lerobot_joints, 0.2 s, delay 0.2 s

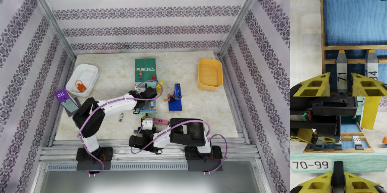R joints 85 115 45 12 78 57, 196 8 62, 99 1 -17, 1 -100 0, 12. L joints -52 104 69 -40 -20 -48, 283 46 67, 43 3 -90, -1 -100 -3, 22. Camera -162 3 957, 49 1 -87, -1 -100 -2
{"right_j1.pos": 84.8, "right_j2.pos": 114.7, "right_j3.pos": 45.3, "right_j4.pos": 12.1, "right_j5.pos": 78.3, "right_j6.pos": 57.3, "right_grip.pos": 13, "left_j1.pos": -51.9, "left_j2.pos": 103.9, "left_j3.pos": 69.5, "left_j4.pos": -40.4, "left_j5.pos": -19.8, "left_j6.pos": -47.6, "left_grip.pos": 24}

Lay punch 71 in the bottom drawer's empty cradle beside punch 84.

{"right_j1.pos": 84.8, "right_j2.pos": 114.7, "right_j3.pos": 45.3, "right_j4.pos": 12.1, "right_j5.pos": 78.3, "right_j6.pos": 57.3, "right_grip.pos": 0, "left_j1.pos": -51.8, "left_j2.pos": 102.7, "left_j3.pos": 69.9, "left_j4.pos": -41.3, "left_j5.pos": -19.8, "left_j6.pos": -48.6, "left_grip.pos": 21}
